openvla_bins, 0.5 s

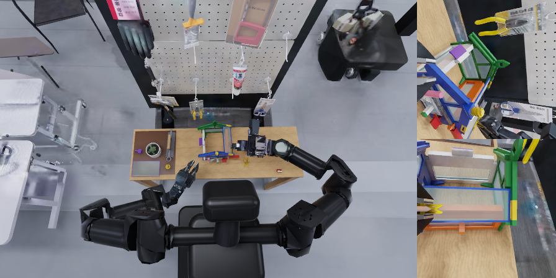R 137 41 1203, -49 5 87, 87 12 49, 13. L -72 132 1169, 46 -68 58, 87 46 -16, 17. Camera 1354, 0 -32 -95

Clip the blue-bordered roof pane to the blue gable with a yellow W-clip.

123 130 138 128 128 128 0 128 128 128 128 128 128 40
